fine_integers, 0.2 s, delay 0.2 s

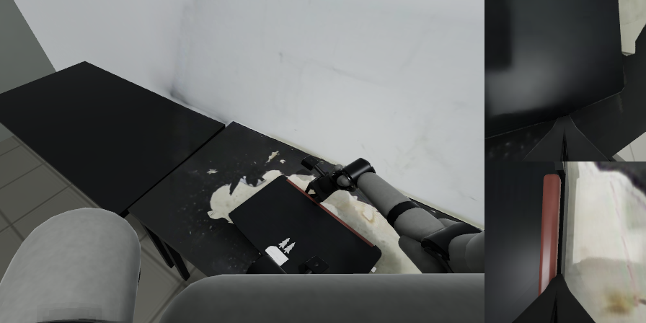R 550 -163 18, 23 46 -86, 67 -72 -21, 0. L 204 -96 20, -6 -49 -87, -77 -53 35, 0. Base. Camera 64 60 708, 68 0 -73, 0 -100 -1
54995,-16272,1821,-25558,-9276,-5426,0,20442,-9637,2009,23789,-11459,2273,0,0,0,0

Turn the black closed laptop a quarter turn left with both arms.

54906,-14603,1807,-25200,-9914,-5253,0,20354,-9868,2177,23284,-12405,2136,0,0,0,0
